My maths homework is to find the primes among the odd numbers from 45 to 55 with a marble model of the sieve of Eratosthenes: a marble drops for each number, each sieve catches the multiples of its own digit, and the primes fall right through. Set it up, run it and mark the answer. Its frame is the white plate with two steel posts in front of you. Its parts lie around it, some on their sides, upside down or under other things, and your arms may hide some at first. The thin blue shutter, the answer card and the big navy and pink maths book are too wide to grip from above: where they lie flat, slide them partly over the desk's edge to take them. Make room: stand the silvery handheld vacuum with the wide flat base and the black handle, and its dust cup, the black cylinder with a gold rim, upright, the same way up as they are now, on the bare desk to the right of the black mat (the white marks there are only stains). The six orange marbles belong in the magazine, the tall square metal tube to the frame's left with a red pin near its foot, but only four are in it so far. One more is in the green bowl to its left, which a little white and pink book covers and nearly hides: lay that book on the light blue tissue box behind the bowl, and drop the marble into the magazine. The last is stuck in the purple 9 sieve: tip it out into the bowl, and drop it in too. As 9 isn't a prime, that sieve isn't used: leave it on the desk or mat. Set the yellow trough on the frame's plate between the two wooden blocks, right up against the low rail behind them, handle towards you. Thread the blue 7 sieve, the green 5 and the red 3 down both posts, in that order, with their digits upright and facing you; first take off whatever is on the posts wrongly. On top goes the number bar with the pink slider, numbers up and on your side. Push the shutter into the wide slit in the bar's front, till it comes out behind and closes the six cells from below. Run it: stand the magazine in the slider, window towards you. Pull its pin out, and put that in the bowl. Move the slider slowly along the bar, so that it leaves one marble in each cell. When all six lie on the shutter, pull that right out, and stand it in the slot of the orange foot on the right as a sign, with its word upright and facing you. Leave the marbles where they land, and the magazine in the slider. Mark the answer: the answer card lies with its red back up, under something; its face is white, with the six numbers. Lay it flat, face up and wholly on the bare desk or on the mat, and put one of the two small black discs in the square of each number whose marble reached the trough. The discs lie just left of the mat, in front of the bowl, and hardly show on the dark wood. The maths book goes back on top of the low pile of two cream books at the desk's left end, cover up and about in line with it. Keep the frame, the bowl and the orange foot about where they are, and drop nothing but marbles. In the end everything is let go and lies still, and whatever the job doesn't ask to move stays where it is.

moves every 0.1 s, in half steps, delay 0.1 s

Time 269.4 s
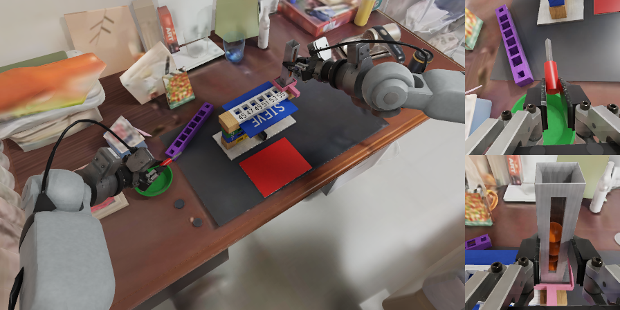C559 R535646414449545573582501557026e664612338 L452673347538572558568522430012e465594228

L439548485486492497490
L454534491492494499490
L467528498494494500490
L472528500494496498490
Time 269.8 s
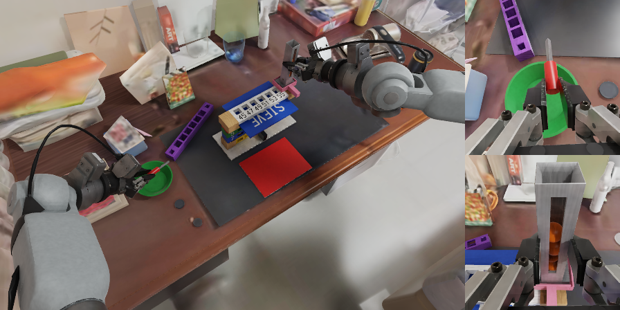C559 R535646414449545573582501557026e664612338 L443680345537575555571515431012e465598233

L476530501494496498490
L477526499494496500490
L483520500
L487514501498498499490
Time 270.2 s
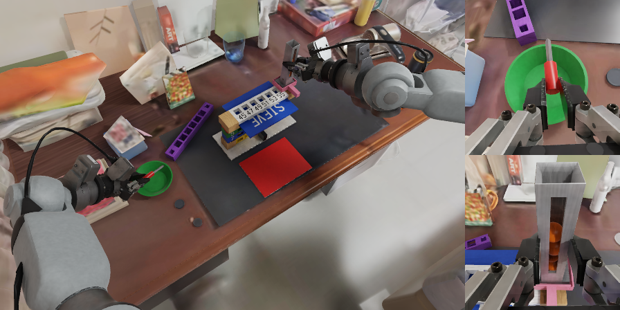C559 R535646414449545573582501557026e664612338 L439685344537577552573511432012e466603238

L487512499
L489512500496498499490
L490512503
L490512503
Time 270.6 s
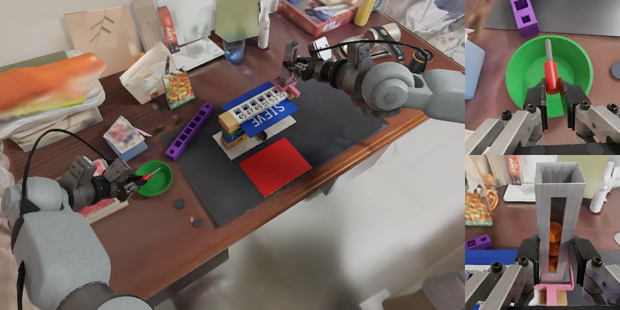C559 R535646414449545573582501557026e664612338 L437687344537577551574509433012e466605240

L491510501497498501490
L497504501
hold
hold
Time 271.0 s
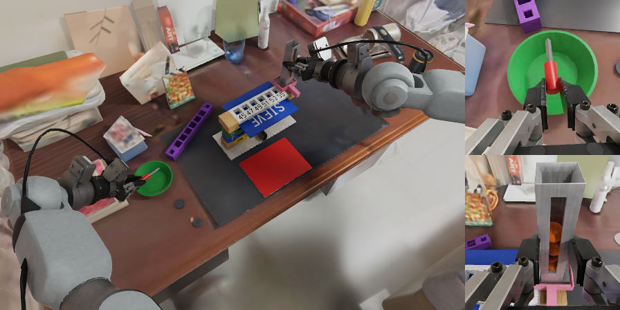C559 R535646414449545573582501557026e664612338 L435688344536578551574509434012e466607242

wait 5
L499516502
L499526502
L499530502
L499520504
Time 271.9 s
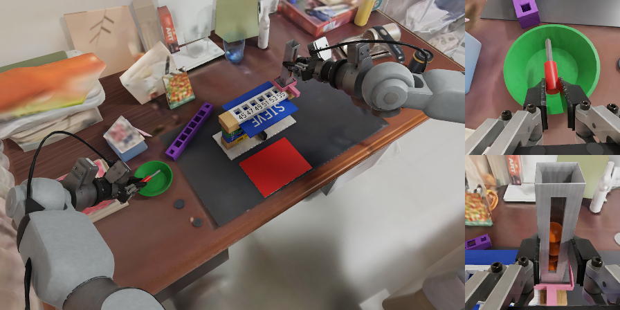C559 R535646414449545573582501557026e664612338 L435692344536579550574509433012e466608242

L499512504
L499510502
L499512502
L499514502
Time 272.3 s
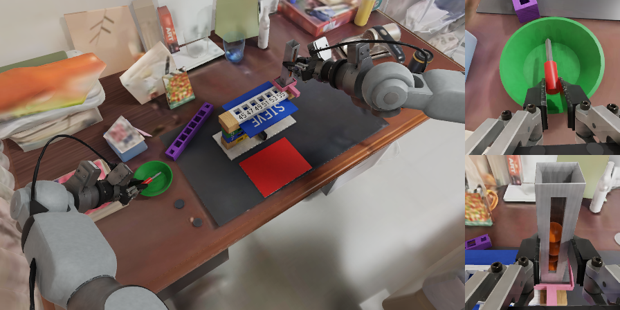C559 R535646414449545573582501557026e664612338 L435695344536579550574509433012e466610243

L499514502
L499510504
L499504502503500499514
L499500502503500499513
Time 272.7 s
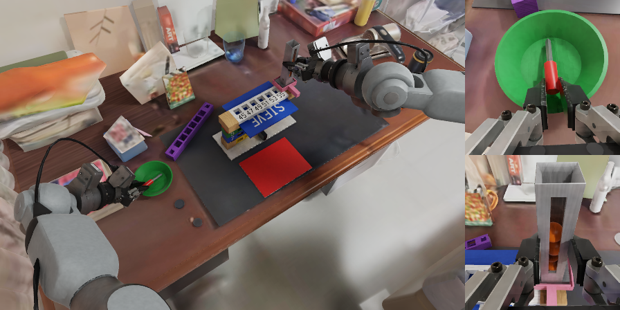C559 R535646414449545573582501557026e664612338 L435698344536578550574509433013e466612244

L497498501501500498511
hold
hold
hold
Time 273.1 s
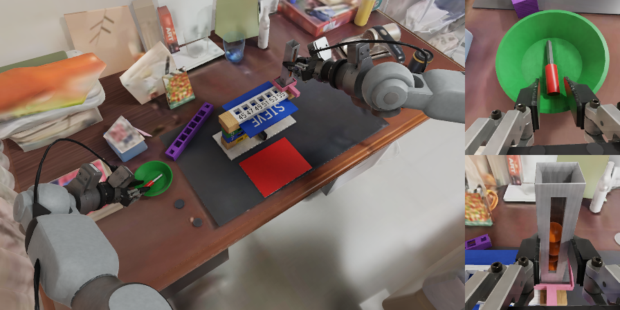C559 R535646414449545573582501557026e664612338 L435698345537578551574508433024e466612244

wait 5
R500500500500500500525 L494478489
R500500500500500500525 L486454480
R515484478500500500522 L479444477
R524456456503498503507 L481452478
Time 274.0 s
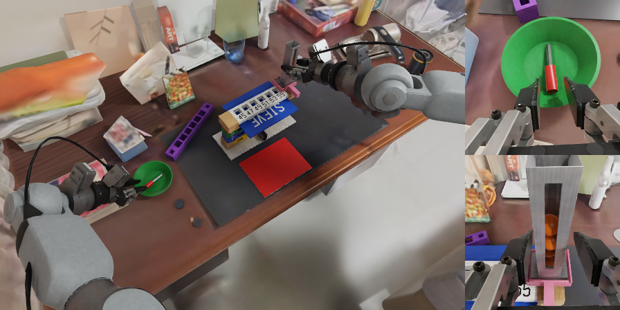C559 R537649414450547573583500556046e665612338 L434692342537578551574508433024e466610242

R522450449 L486464480
R518490449501498503485 L492482488
R517524451502498501485 L498496495
R517542451500498500489 L500504496
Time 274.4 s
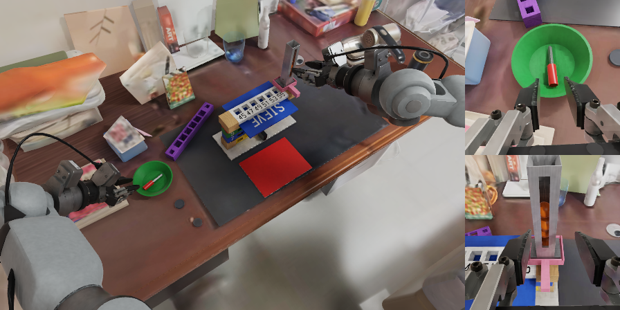C559 R543646406450546573583501556042e672612335 L432686340537577551574509433024e465607240

R509528467 L500502496
R503518475 L498502495
R506516479 L497502497
R507524477 L497502497
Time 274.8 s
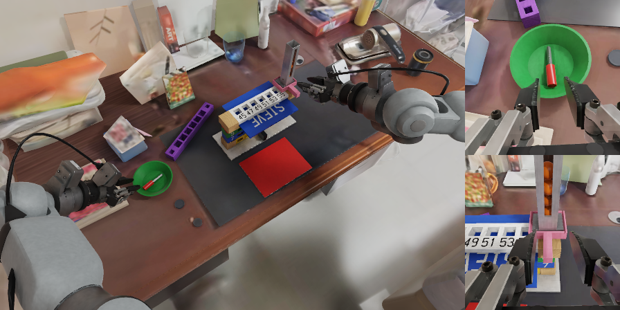C559 R546653400450547573583500556036e675614334 L432686340537578551574508433024e465607240

R504516480 L497502497
R502510484 L499502497
R501506487 L499502497
R498504489 L499502497
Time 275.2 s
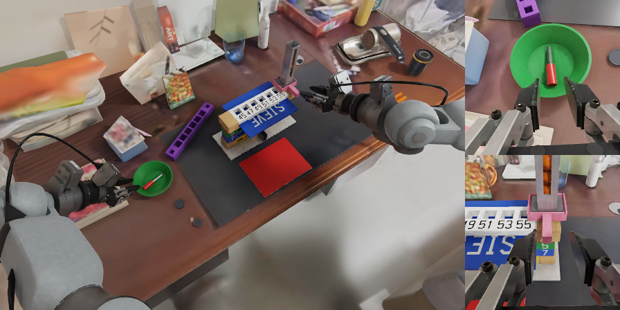C559 R548658397450547573583500556036e677616333 L432686340537578551574508433024e465607240

R500502489 L497502497
R500502489 L497502497
R500502489
R497498490
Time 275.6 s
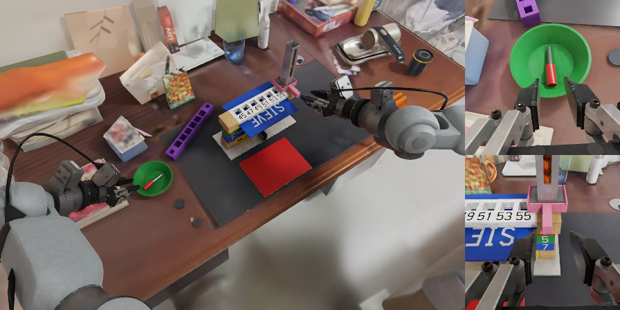C559 R549660396450547573583500556036e678617333 L432686340537578551574508433024e465607240

R496494494
R495490496
R494490498
R494490498
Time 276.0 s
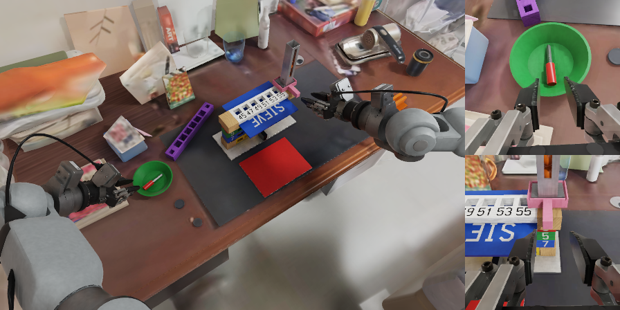C559 R549661395450547573583500556036e679617333 L432686340537578551574508433024e465607240

R494490498
R494488498
R494488498
R494490498
R494490498
R494490498
R494490498
R496494499
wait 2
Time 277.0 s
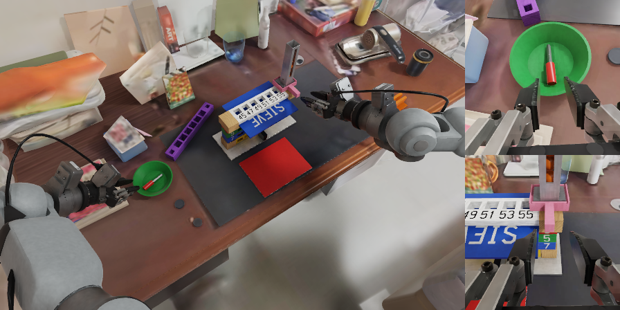C559 R548660395450546573582501557036e678617333 L432686339537578551574508433024e465607240

hold
R490508515
R481514527
R483518532
R489518528
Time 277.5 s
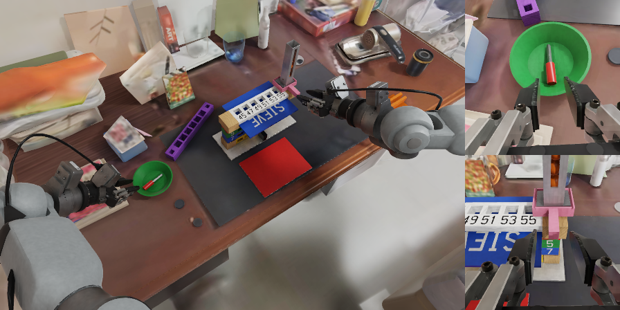C559 R545661398449546573582501557036e676618334 L432686339537578551574508433024e465607240

R495512519
R498514516
R496512516
R496514516
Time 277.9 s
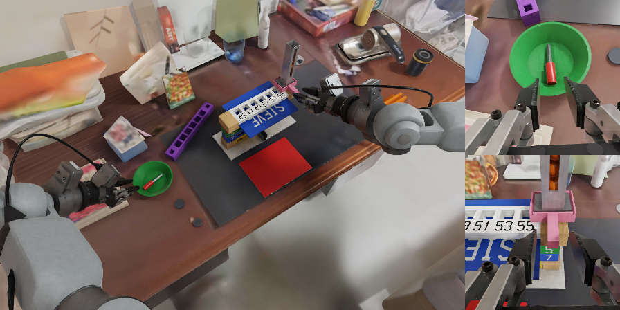C559 R543662401449546573582501557036e674618335 L432686339537578551574508433024e465607240

R497512514
R497514514
R495514513
R498510510
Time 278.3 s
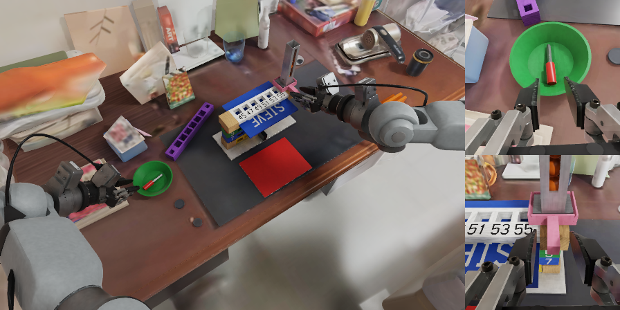C559 R542664403449546573582501557036e672619336 L432686339537578551574508433024e465607240

R502508505501502498482
R503506503501500498482
R502506501499500497487
R503506503
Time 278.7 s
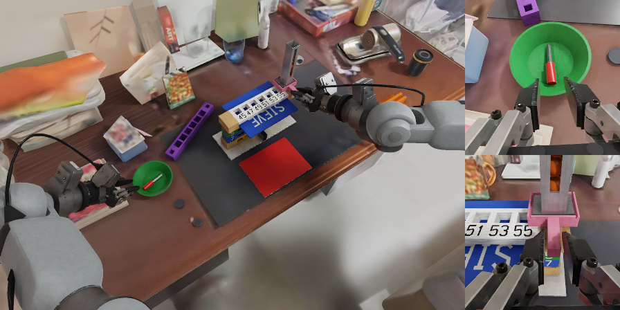C559 R542664404449546573582500557019e671619336 L432686339537578551574508433024e465607240

R503504503
R503502503
R503502503
R503502503
R503504503
R504504501
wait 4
R495502496
R490502494
R483500489
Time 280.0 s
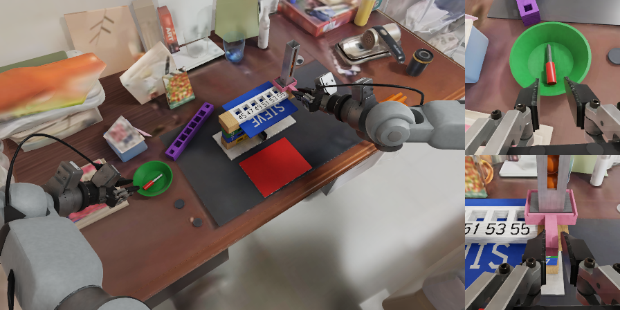C559 R542665404450547573582500557018e670619336 L432686339537578551574508433024e465607240

R485500490
R482500486
R482500486
R480500486
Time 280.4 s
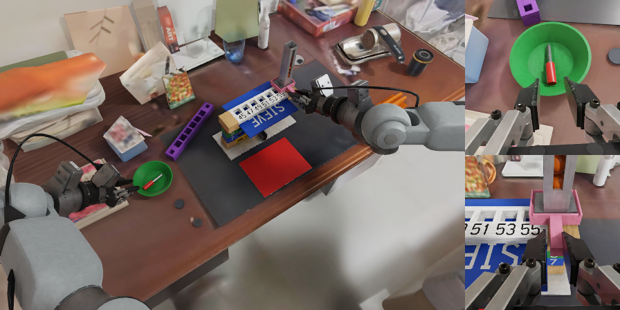C559 R539665402451547573583499556018e668619337 L432686339537578551574508433024e465607240

R480500486
R480500486
R482500486
R482500486
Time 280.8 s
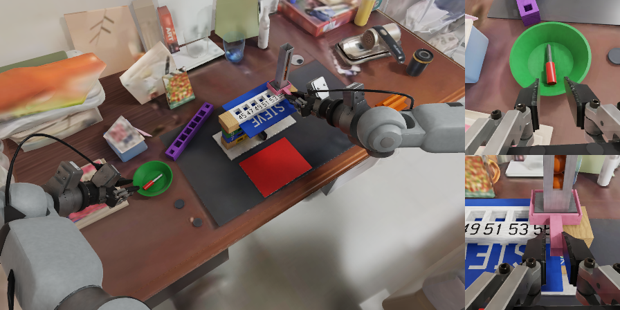C559 R536665400450546573583499556018e665619338 L432686339537578551574508433024e465607240

R482500486
R482500486
R482500486
R482500486
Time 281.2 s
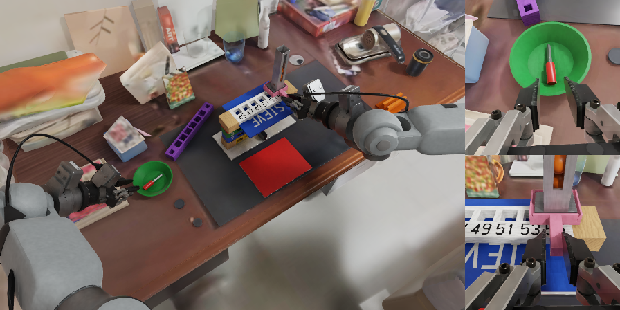C559 R533665398450546573583499556018e663619339 L432686339537578551574508433024e465607240

R482500486
R481500488
R481500488
R483500489
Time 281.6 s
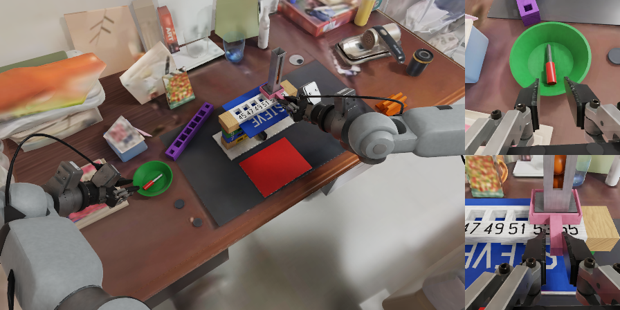C559 R531665396450546573583499556018e660619340 L432686339537578551574508433024e465607240

R483500489
R481500488
R481500488
R483500489
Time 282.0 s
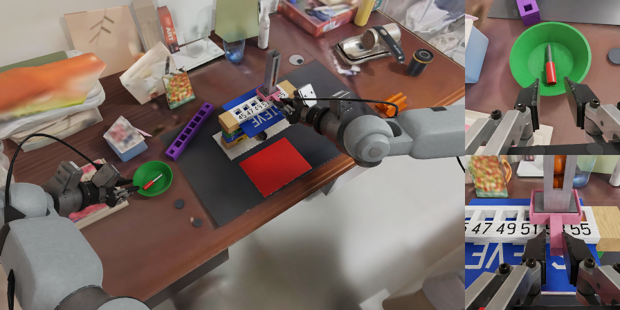C559 R528665394450546573583499556018e657619340 L432686339537578551574508433024e465607240

R483500489
R484500487
R484500487
R483500489
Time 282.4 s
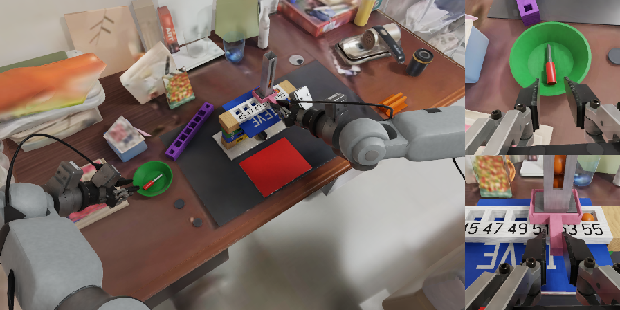C559 R525665392450546573583499556018e654619341 L432686339537578551574508433024e465607240

R481500488
R481500488
R483500489
R483500489
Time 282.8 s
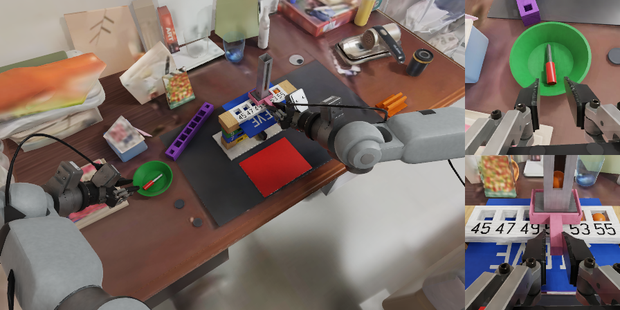C559 R522665390450546573582499557018e651619341 L432686339537578551574508433024e465607240

R483500489
R482500486
R483500489
R483500489
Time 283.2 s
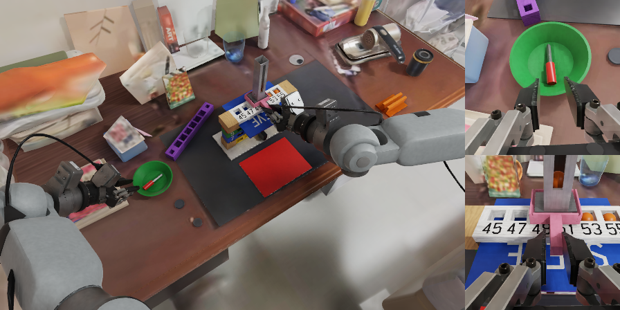C559 R519665389450546573583499556018e648619342 L432686339537578551574508433024e465607240

R483500489
R482500486
R482500486
R483500489
